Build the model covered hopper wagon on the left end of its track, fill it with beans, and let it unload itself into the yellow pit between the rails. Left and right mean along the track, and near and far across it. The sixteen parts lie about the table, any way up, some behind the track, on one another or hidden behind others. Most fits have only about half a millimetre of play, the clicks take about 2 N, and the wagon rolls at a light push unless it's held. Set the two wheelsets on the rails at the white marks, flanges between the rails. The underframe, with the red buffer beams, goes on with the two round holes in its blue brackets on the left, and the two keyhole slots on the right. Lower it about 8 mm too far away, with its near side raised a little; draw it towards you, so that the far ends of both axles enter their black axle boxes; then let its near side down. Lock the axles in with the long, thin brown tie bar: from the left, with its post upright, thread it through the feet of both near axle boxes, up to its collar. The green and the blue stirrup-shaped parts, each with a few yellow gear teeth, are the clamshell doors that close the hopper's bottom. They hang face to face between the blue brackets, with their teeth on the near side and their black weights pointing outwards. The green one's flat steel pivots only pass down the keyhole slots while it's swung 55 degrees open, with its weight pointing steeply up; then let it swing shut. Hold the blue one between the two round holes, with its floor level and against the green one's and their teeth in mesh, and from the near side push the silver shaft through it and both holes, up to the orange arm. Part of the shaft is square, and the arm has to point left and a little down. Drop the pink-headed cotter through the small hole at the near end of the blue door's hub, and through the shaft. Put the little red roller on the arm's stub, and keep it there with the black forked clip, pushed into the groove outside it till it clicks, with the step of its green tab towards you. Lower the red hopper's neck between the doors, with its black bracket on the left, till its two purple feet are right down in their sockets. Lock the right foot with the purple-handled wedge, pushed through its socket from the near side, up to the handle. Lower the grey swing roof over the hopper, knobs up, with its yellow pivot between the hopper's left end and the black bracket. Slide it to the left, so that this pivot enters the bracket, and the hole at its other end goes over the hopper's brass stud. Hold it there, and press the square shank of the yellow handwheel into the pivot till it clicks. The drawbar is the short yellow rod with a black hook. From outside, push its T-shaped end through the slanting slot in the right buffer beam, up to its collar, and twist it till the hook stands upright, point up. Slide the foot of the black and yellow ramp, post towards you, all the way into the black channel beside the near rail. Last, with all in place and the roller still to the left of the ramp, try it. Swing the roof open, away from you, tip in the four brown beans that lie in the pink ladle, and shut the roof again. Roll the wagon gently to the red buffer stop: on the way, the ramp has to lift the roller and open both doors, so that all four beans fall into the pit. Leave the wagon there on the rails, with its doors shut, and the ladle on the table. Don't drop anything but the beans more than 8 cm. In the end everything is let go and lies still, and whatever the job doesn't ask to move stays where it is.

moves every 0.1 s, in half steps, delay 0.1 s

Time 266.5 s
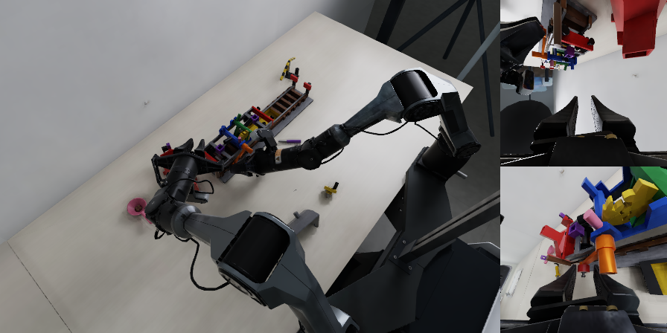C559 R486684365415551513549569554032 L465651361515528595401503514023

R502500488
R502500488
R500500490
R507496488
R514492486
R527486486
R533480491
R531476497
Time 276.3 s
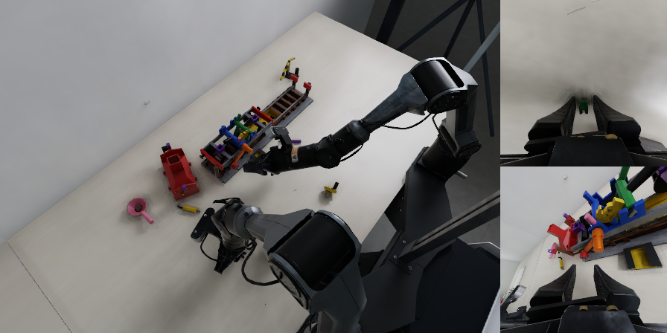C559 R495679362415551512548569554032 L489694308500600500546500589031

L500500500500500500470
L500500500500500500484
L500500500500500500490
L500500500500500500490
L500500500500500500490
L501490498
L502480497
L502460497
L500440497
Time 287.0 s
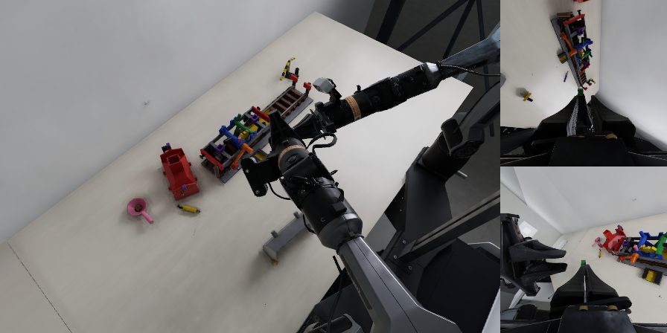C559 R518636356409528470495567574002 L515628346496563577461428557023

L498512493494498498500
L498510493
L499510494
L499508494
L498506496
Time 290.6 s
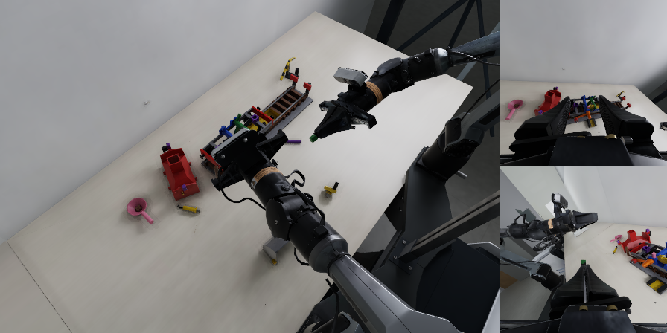C559 R534630353422520441458553574002 L490623344459530586584476549050

L522466507500522548500
L525466507500524548500
L526470506499524546500
L529476505499524546500
L533482506498524544500
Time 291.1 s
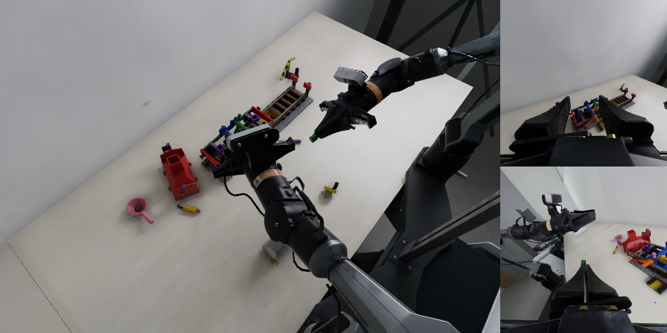C559 R534630353422520441458553574002 L494619345465521591594505535050

L533486506498526544500
L536488506499526543500
L540492504498526542500
L543496504498528542500
L543498501498528542500
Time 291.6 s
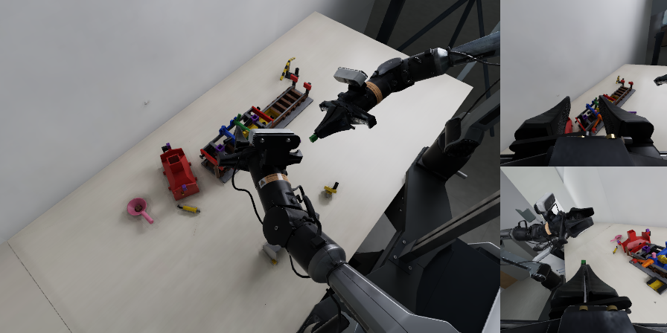C559 R534630353422520441458553574002 L499619346475517595593531519050

L547498499499530540500
L550500499499530540500
L552504496497530539500
L553506494497530539500
L555508492498532537500
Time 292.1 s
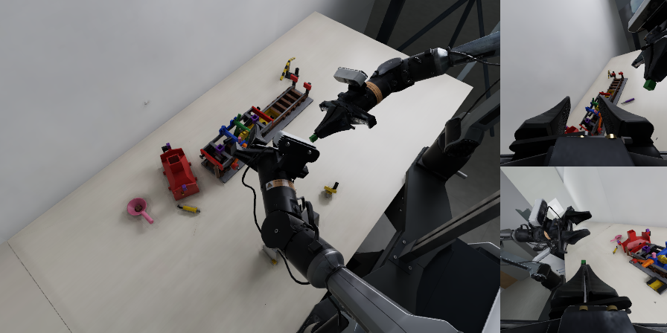C559 R534630353422520441458553574002 L508621346491516598581558498050

L556512491500532536500
L557514487500534536500
L558516485498534534500
L557516484499534530500
L552514483500530526500
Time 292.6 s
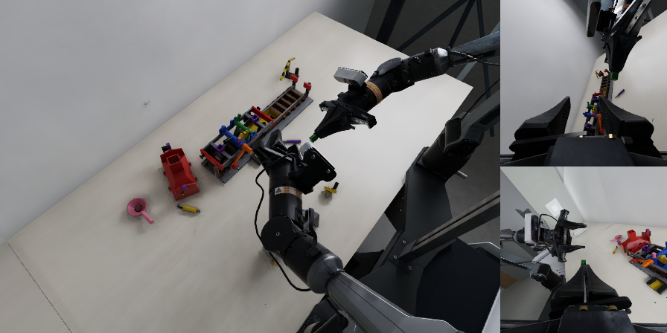C559 R534630353422520441458553574002 L518626343509519598562576479050

L544512484501526521500
L537510486502522517500
L530506488503518512500
L526504490503514510500
L523502490501512508500
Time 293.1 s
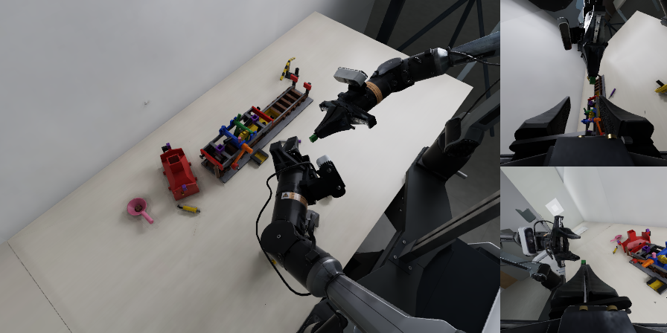C559 R534630353422520441458553574002 L524628341520522596549582471050

L520502491501512506500
L520502491501512506500
L519502492501512506500
L515500494502508504500
L511498496
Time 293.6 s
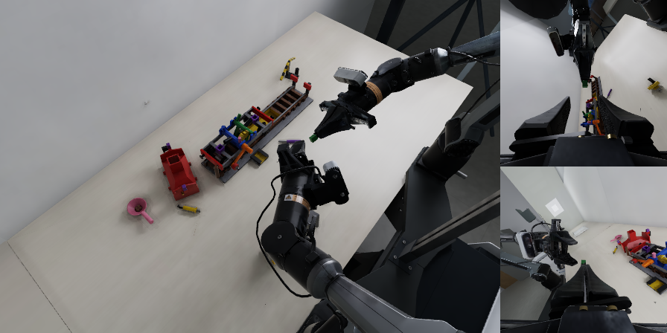C559 R534630353422520441458553574002 L527630339525524594542585467050

L507496498
L506494499
L506494499
L506492499
L506494499
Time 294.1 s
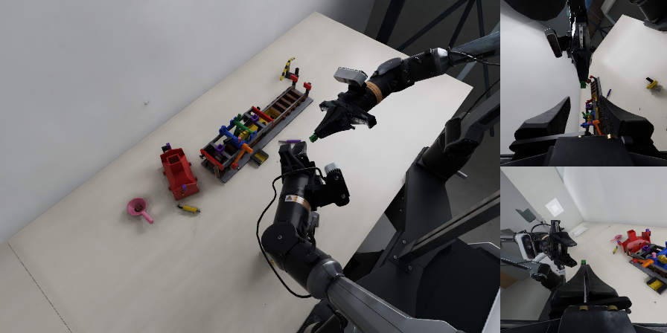C559 R534630353422520441458553574002 L528630339526524594541585467050

L503496500
hold
hold
hold
hold
L504502514501498498476
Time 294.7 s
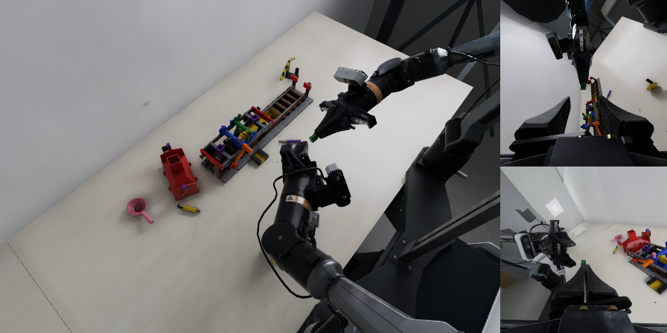C559 R534630353422520441458553574002 L528630339527523594541585467050

L509504527501498496476
L508510537500498497487
L503516541
L498512534498496499500
L498508529
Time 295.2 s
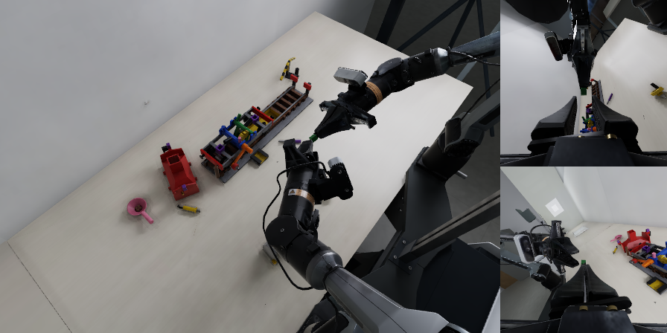C559 R534630353422520441458553574002 L530630344527521594543584469027

L499508527
L499508527
L500508526
L500508526
L500508526
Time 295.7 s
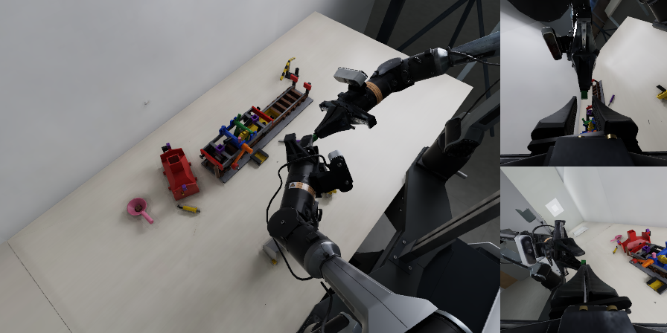C559 R534630353422520441458553574002 L531631347526521594544584469027

L500508523
L498506516
L498506512
L497504510
L497506507
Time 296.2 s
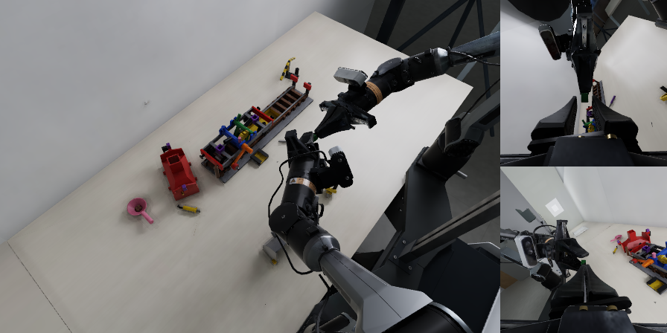C559 R534630353422520441458553574002 L532632349526521594544584469027

L497504507
L497506507
L498504506
L499504504
hold
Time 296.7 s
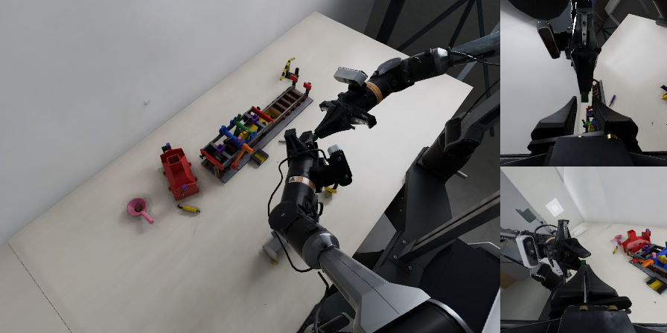C559 R534630353422520441458553574002 L531632350525522594544584469027

hold
hold
hold
L500498500500500500474
L500500500500500500474
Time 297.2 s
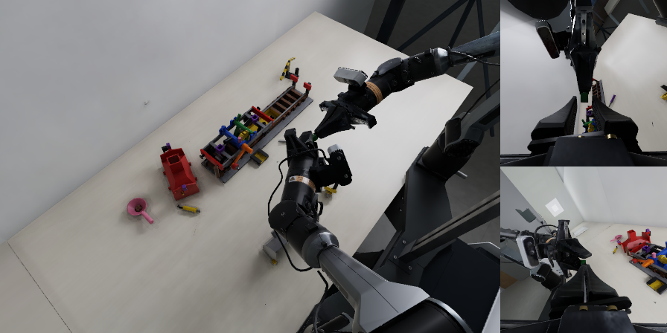C559 R534630353422520441458553574002 L531632350525522594544584469013

L500500500500500500488
L500500500500500500490
L500500500500500500490
L500500500500500500490
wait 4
R500502500500500500514
R500502500500500500514
R500500500500500500510
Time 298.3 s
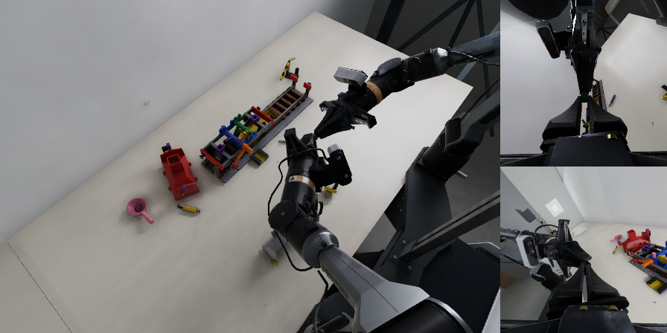C559 R534630353422520441458553574014 L531632350525522594544584469011

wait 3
R509498507
R519496515
R526494518
R527494517
R524496514
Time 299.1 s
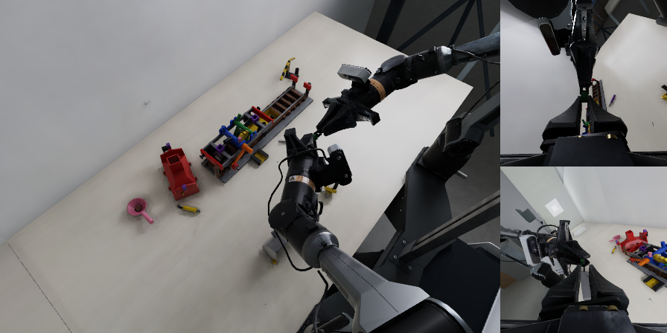C559 R537630356422520441458552574015 L531632350525522594544584469011

R521496512
R518496512
R517496511
R517498511
R517498508
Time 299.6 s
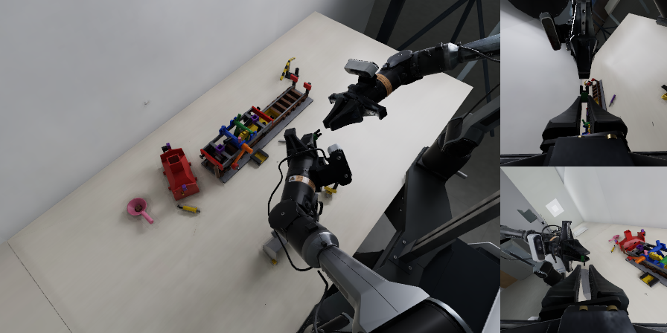C559 R541629359422520441458552574015 L531632350525522594544584469011

R512498504
R506500502
hold
hold
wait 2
R495518519513500503517 L488514511499498514490
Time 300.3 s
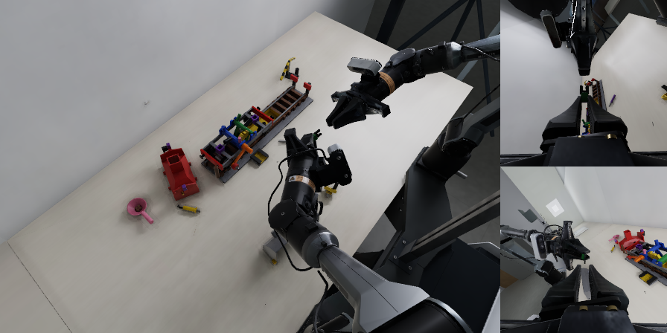C559 R542628359422520441457552574015 L531632350525522594544584469011

R487536538529498508517 L474530523498496529490
R482548552542496511509 L465540531493494541490
R477554558548494513500 L460544534488492544490
R474552558550494514500 L458544533485492544490
R473552560552496516500 L458544530483492543490
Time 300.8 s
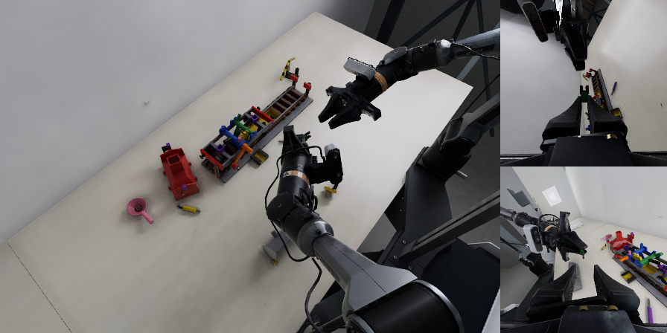C559 R540636366422527443453534581032 L526639355518531593525590465011

R472554564553496514500 L460542527482492542490
R470554566553498514500 L460542527482494542490
R470554566551498513500 L460540524481494543490
R470554566550498514500 L460540522481496543490
R471554569550498514500 L458544517479496542490
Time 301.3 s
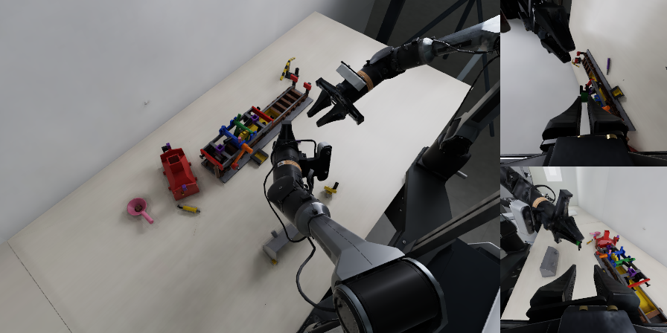C559 R536647377421538451447499585032 L518649361501548588496588453011

R471554569551498513500 L456550513475498541490
R471552569551498513500 L456554511473498540490
R469552570550498514500 L457554509472498542490
R469552570550498514500 L461546507473502543490
R469552570550500514500 L462538506473502543490
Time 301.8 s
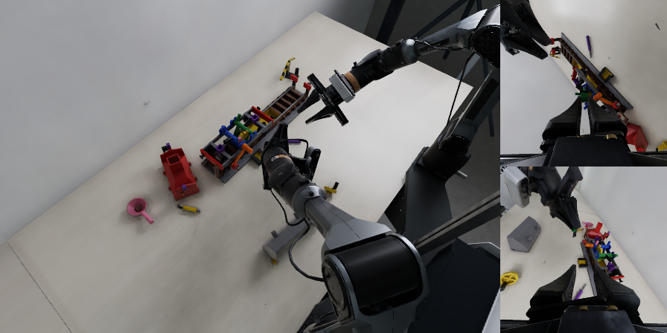C559 R532657387420544460445470578032 L510658363487560579475575439011

R472552570550500514500 L463532504476502540490
R471552572550500514500 L463530504475502541490
R471552572550498514500 L466520504476504542490
R471550572550498512500 L468512505478506544490
R472552570550498512500 L469502506479506542490
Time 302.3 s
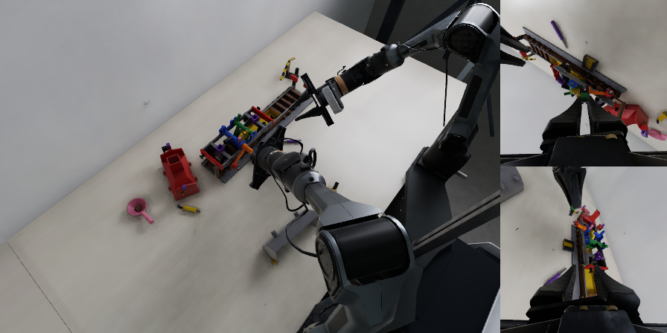C559 R527668400416546473447438558032 L503665364470568567453551428011

R473552568550500512500 L469498506478506541490
R480536551534502509500 L469500501473506543490
R489520532519502505500 L467506497470504540490
R492508519507502501500 L469510493469502539490
R494504513 L469510493467502538490
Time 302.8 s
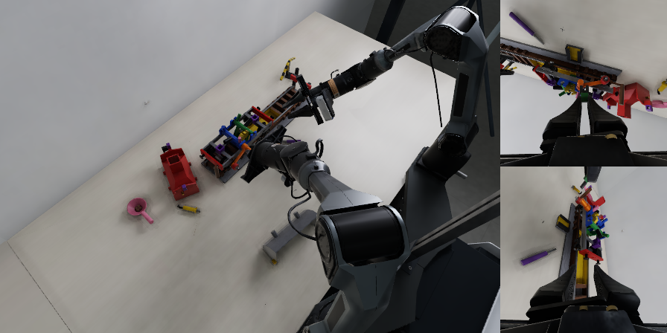C559 R525675407413546481451425544032 L498665365457569559440526425011

R494502511 L471508492467502538490
R495504509 L472508490467504535490
R498506506 L473510489466504537490
R499506504 L475512490466504537490
R500504503 L481508492476502527490
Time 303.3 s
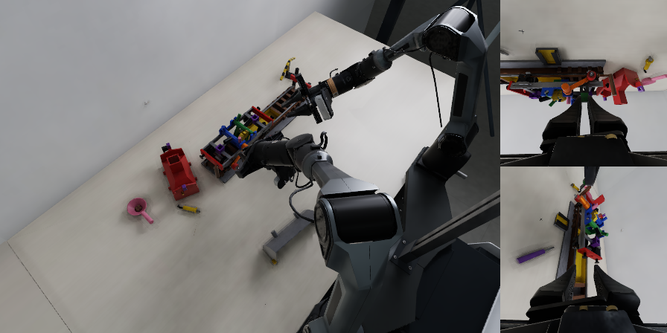C559 R524675408413546482451425543032 L493669364441568543435492424011

L485508496485502519490
L487506500491502511490
L490508503495502509490
L490510503495502509490
L490510503495502509490
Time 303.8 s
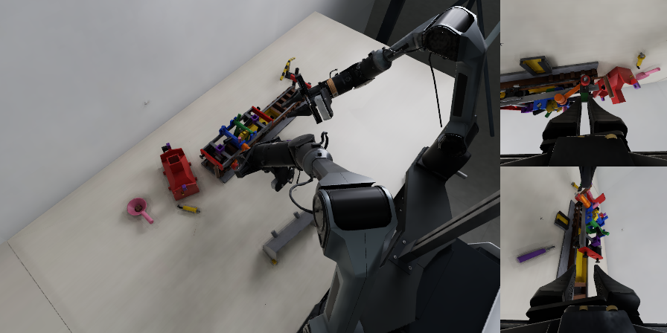C559 R524675408413547482450425543032 L492672364437567539435483426011

L492508501497500507490
L493502502498500506490
L493496502498500506490
L496492502499500507490
L494492501499500507490
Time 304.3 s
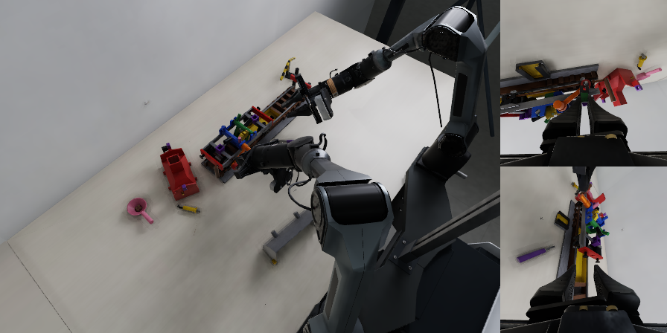C559 R524675408413547482450425543032 L491674364436567538435481426011

L494492501
L494494501
L496494499
L497496500
hold
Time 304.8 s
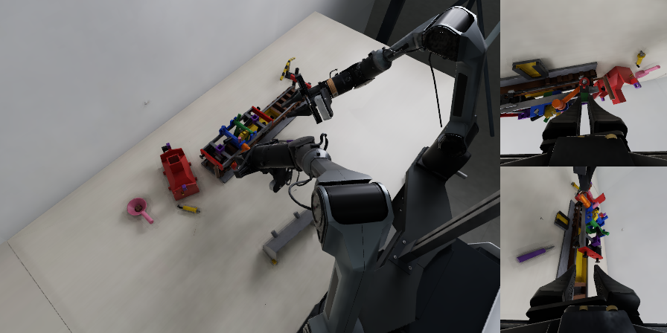C559 R524675408413547482451425543032 L491673364435566538436479426011

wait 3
R494502498
R488504496
R485506493
R489504491
R488506490
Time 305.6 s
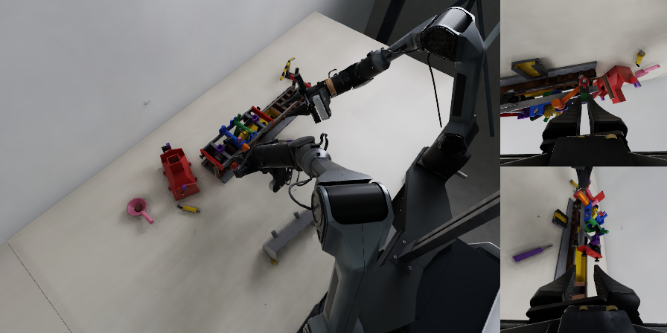C559 R523676409413547483451425544032 L491673364435565538436479426011

R485508490
R483508489
R483508489
R483508489
R485508490
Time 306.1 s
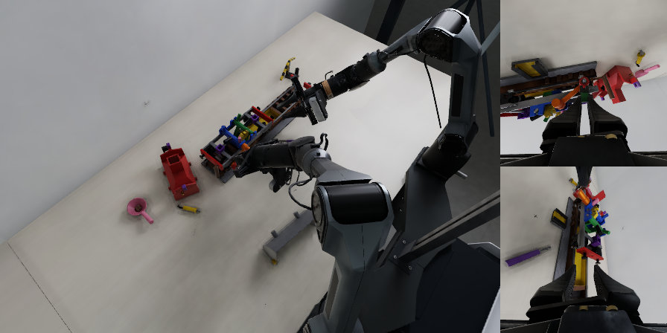C559 R520677408413547483451425544032 L491673364435565538436479426011

R483508489
R482508488
R483508489
R483508489
R482508491
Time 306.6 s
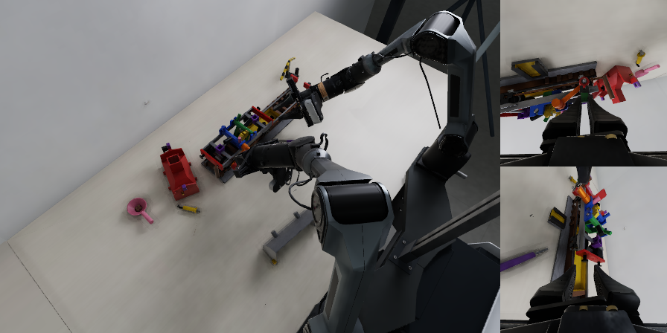C559 R517679408413547483451425544032 L491673364435565538436479426011

R483506489
R483508489
R483508489
R485508490
R489504491
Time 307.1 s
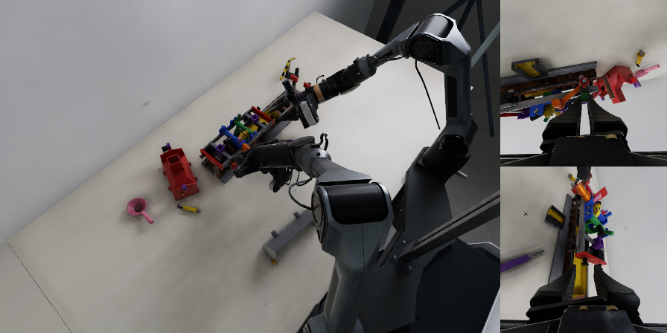C559 R514681407413547483451425544032 L491673364435565538436479426011

R492502491
R495502491
R496502492
R496500492
R497500490
R498500493
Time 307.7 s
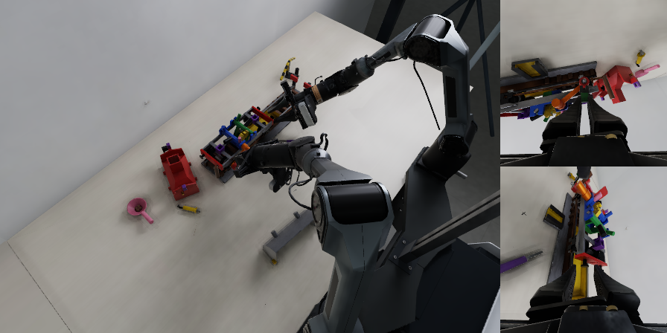C559 R514681407413547483451425544032 L491673364435565538436479426011

R499500494
hold
hold
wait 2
R500500500499500502468
R500500500499500502468
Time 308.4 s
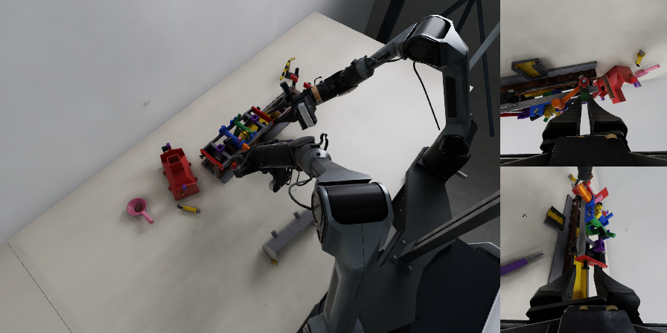C559 R513681406413547483451425543018 L491673364435565538436479426011

R500500500499500502483
R500500500499500502487
R500500500499500502487
R501500498499500502487
hold
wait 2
